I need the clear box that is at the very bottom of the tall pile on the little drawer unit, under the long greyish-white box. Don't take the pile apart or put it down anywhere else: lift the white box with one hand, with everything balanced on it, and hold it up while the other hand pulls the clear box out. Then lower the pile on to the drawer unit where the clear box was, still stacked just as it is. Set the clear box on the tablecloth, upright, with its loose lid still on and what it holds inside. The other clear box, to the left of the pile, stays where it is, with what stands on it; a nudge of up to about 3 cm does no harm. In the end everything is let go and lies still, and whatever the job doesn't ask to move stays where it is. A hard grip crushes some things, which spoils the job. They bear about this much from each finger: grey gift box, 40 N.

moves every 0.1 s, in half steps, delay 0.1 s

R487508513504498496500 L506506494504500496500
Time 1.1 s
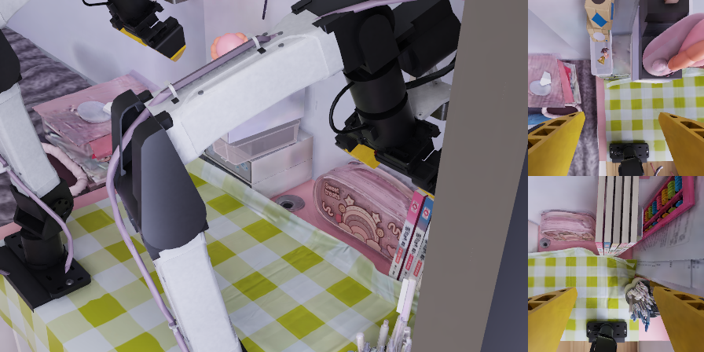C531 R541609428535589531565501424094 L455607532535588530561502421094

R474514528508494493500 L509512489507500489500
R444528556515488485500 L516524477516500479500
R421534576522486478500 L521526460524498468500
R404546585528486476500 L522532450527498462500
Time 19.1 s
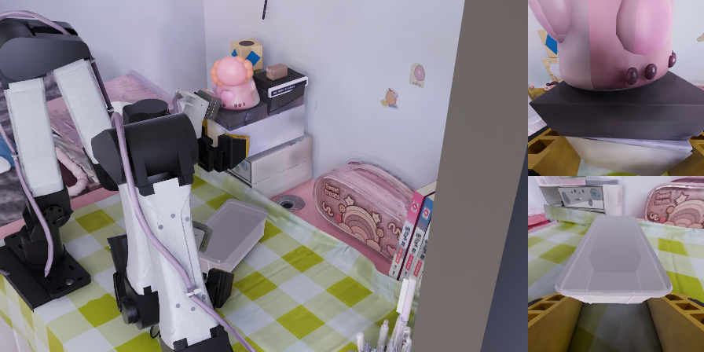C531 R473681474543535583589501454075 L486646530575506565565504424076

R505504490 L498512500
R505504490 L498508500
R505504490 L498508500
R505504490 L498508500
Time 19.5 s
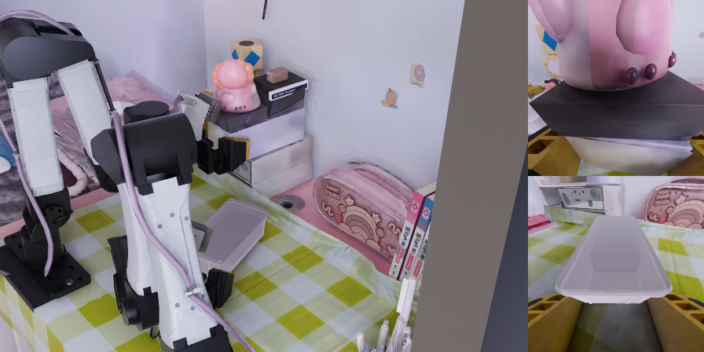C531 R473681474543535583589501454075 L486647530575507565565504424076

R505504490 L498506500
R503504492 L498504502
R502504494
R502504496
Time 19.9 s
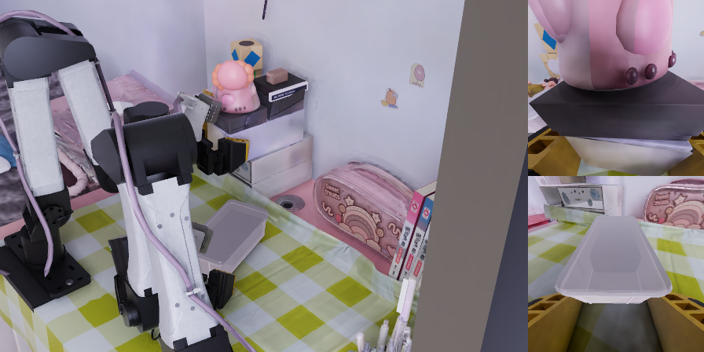C531 R474681474543535583589500454075 L486647530575507565565505424076

R502502496
R502502496
hold
hold
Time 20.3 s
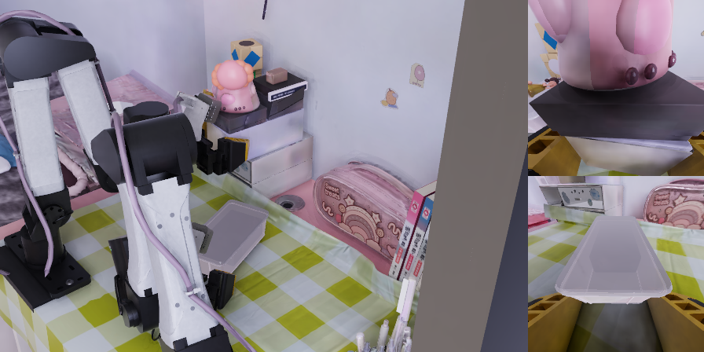C531 R474681474543535583589500454075 L486647530575507565565505424076

hold
hold
R500500500500500500520 L500500500498500500519
R500500500500500500520 L500500500498500500519
R500500500500500500514 L500500500500500500514
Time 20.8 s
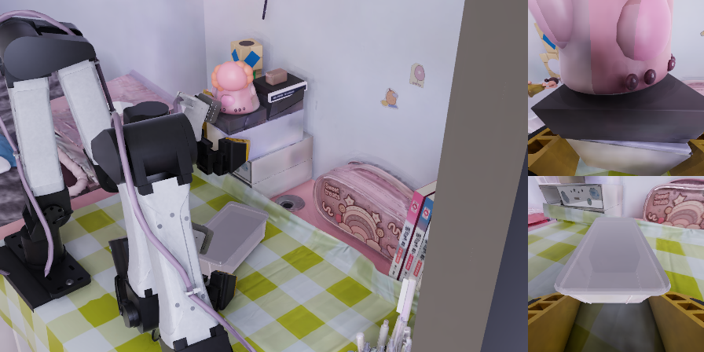C531 R475681472544535583588500453093 L486647530576507565565504424093

R492500505
R492500505 L500506500
R494500504 L500508500
R490494497 L489504491
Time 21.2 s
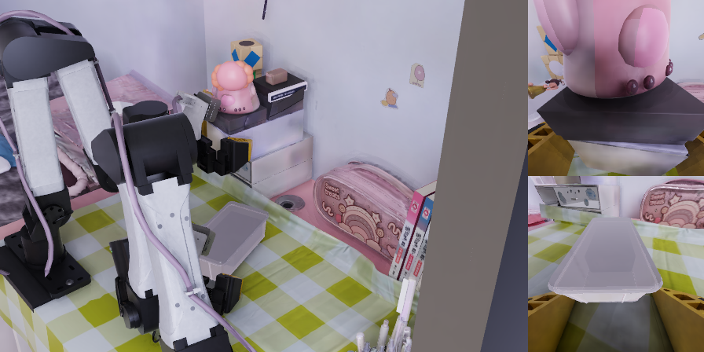C531 R475681472544535583588500453093 L486646530576506565565504424094

R485488487 L479502482
R480466475498498502500 L459490467496500506500
R477452466 L449486458493498511500
R484450475507502508500 L459478465
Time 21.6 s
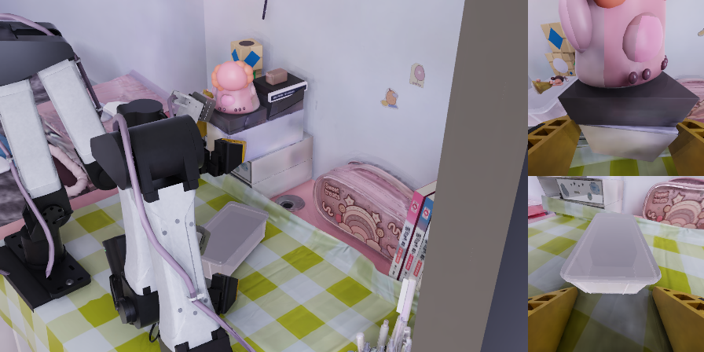C531 R472680468542541581590492457093 L481646526576512564564505424094

R489436485511508513500 L462464469494496504500
R493426482509510511500 L455476467487496517500
R484410495515510517500 L460442471491496509500
R477404512524512520500 L477410482496496496500
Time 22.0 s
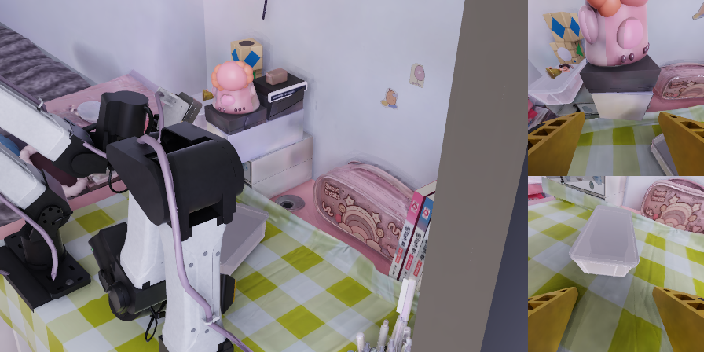C531 R472675461541548577590488459093 L473643520574525563563506423094

R483428517523512518500 L491436493498494496500
R489448519523510514500 L498466498498496496500
R493460517519508511500 L500488502
R493464517517508507500 L500494504
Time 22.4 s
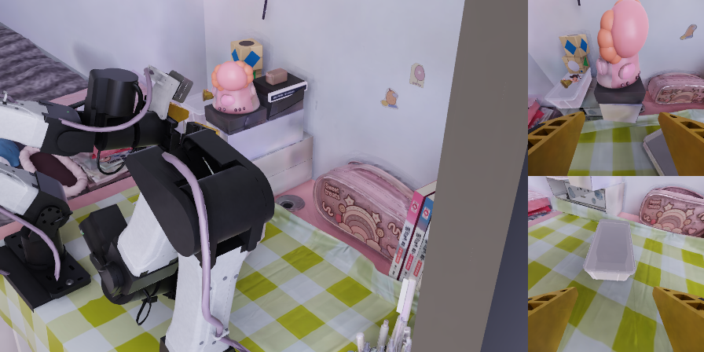C531 R470670461541548578590494457093 L472636519574525563564504423094

R493464517517508507500 L500490504
R493464517517508507500 L502490502
R495472512514506505500 L500494502
R499482508510504503500 L500498502
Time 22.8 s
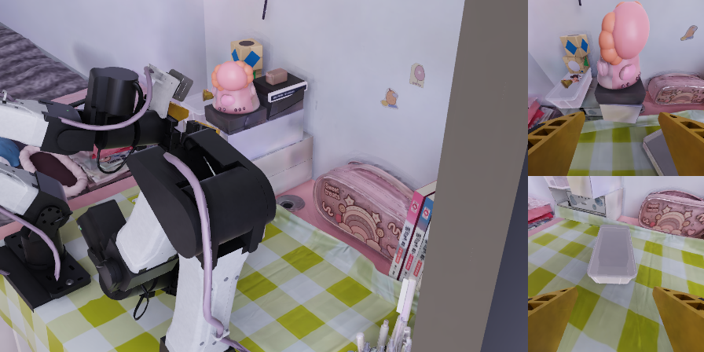C531 R469667463541545579589498455093 L472635519574524563564504424094

R500488504506502502500
R500494502
R498496502
hold
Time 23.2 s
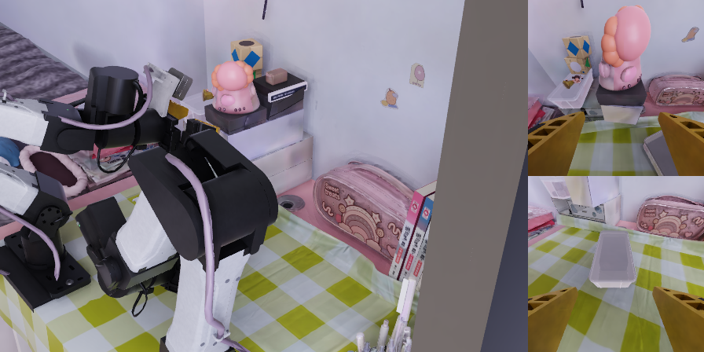C531 R470666463542543580589499454093 L472635519573524564565504424094

hold
hold
hold
hold
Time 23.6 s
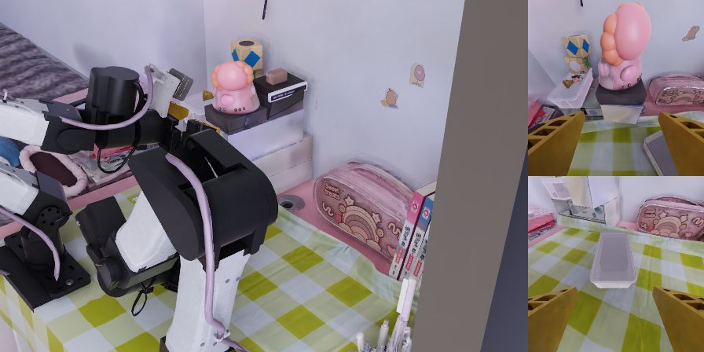C531 R470665464542543580589500454093 L472635519573524564565504424094

hold
hold
hold
hold
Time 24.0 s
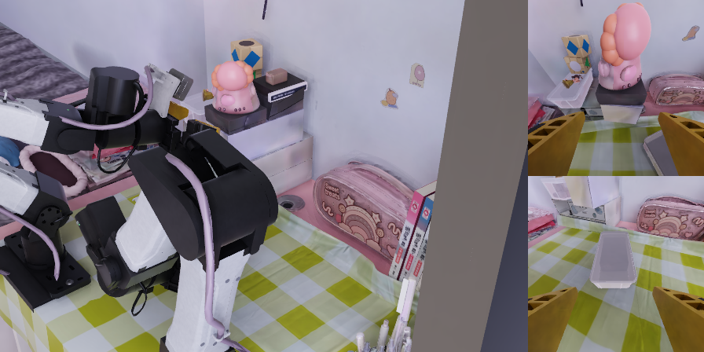C531 R469665464542543580589500454093 L472635519573524564565504424094

hold
hold
hold
hold
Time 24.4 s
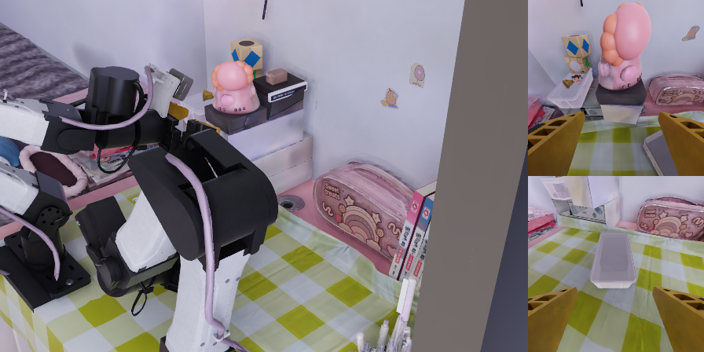C531 R469665464542543580589500454093 L472635519573524564565504424094

hold
hold
hold
hold
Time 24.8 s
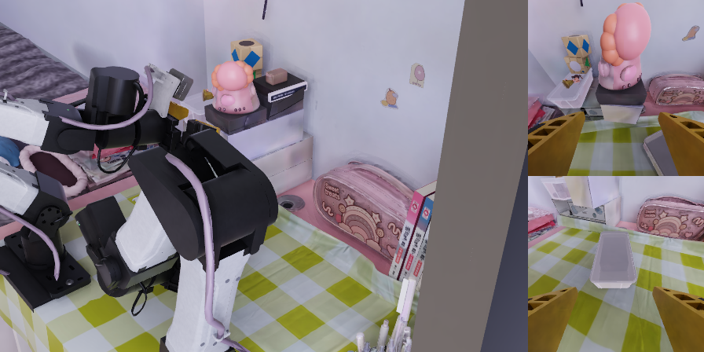C531 R469665464542543580589500454093 L472635519573524564565504424094

done
